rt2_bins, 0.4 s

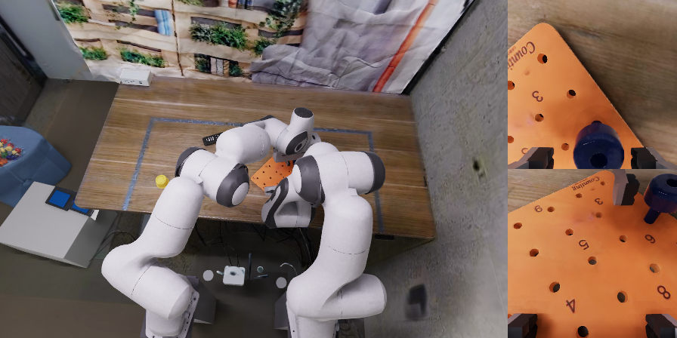R 449 -148 20, 42 10 -90, 24 -97 0, 78. L 560 -182 49, -18 -4 -98, 26 -97 -1, 56. Camera -104 -27 1222, 47 2 -88, 7 -100 2

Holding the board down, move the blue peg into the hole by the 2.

0 128 128 128 128 128 128 0 128 128 127 128 128 128 67
